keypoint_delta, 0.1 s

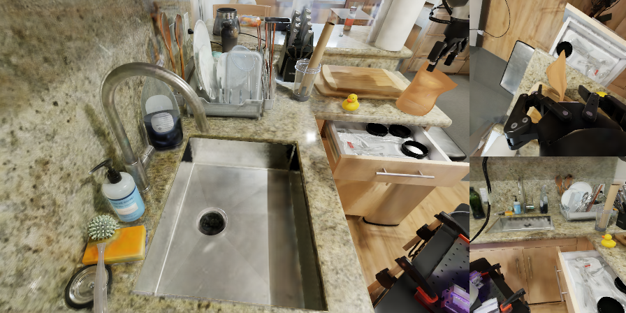R 765 322 841, 11 99 2, -91 11 -40, 89. Camera 680, 2 68 73, 100 -2 0

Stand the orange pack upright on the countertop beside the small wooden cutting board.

R496515497493500506502500509
